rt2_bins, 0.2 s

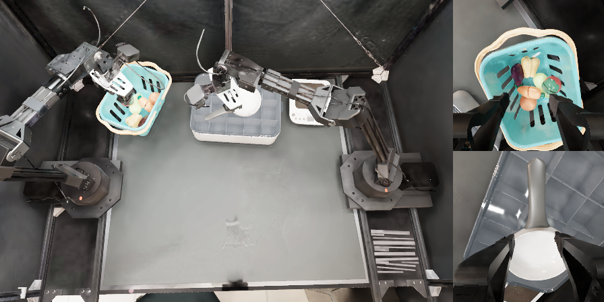R 230 12 164, 0 0 -100, 90 43 0, 53. L 238 343 201, 1 -1 -100, 61 79 0, 61. Camera -271 22 1069, 35 -1 -94, -3 -100 0

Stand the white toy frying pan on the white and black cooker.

0 128 129 119 128 128 128 68 128 128 128 128 127 128 37
